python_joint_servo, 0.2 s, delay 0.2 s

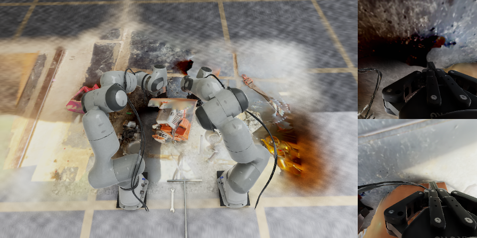R joints -132 -34 149 -114 43 129 -158, 521 -85 36, -19 20 -96, -55 -83 -7, 0. L joints 19 42 -38 -107 26 122 142, 525 134 26, -30 2 -96, 10 -99 -5, 0. Camera -193 16 1232, 46 0 -89, -2 -100 -1
right.servo_j([-2.304, -0.601, 2.595, -1.994, 0.751, 2.255, -2.752])
right.gripper.move(0.000)
left.servo_j([0.329, 0.736, -0.665, -1.873, 0.447, 2.130, 2.482])
left.gripper.move(0.000)

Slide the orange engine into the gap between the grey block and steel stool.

right.servo_j([-2.294, -0.589, 2.599, -2.012, 0.751, 2.247, -2.751])
left.servo_j([0.343, 0.711, -0.682, -1.920, 0.427, 2.134, 2.479])
